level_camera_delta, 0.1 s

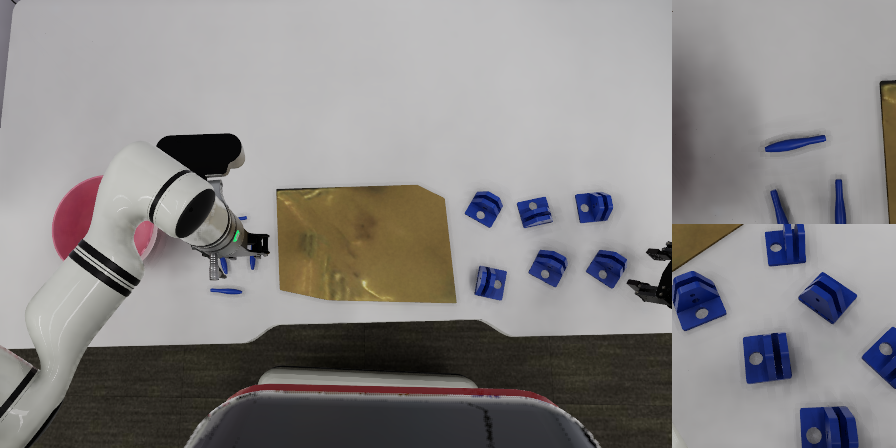R 392 802 100, -29 93 21, 59 0 81, 48. L -173 800 131, 0 100 0, 100 0 3, 31. Camera 861, -5 98 21, 100 5 0

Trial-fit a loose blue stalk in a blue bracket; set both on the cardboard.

R484530509500500501499 L501533501500500500499
